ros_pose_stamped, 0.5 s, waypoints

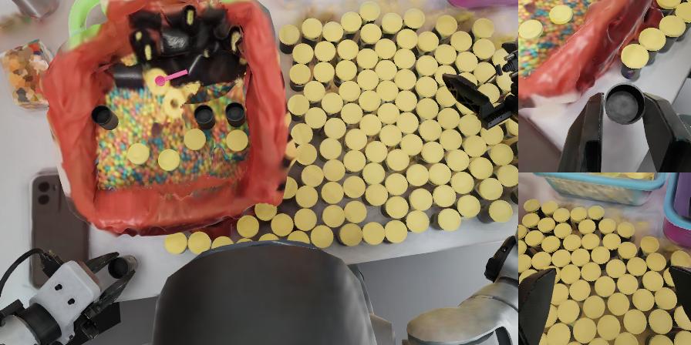R 305 -275 166, 72 33 -61, 37 -93 -6, 82. L 102 193 87, 46 -61 -64, -80 -60 -1, 26. Camera 117 10 702, 15 -1 -99, -9 -100 0
right_pose: {position: {x: 0.3053, y: -0.2755, z: 0.1661}, orientation: {x: -0.884, y: -0.157, z: -0.428, w: 0.108}}
right_gripper: {position: 0.0818}
left_pose: {position: {x: 0.1018, y: 0.1927, z: 0.0874}, orientation: {x: 0.810, y: -0.406, z: 0.380, w: 0.185}}
left_gripper: {position: 0.0259}

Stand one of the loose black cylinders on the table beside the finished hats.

left_pose: {position: {x: 0.1070, y: 0.1653, z: 0.0313}, orientation: {x: 0.799, y: -0.469, z: 0.323, w: 0.195}}
left_gripper: {position: 0.0148}
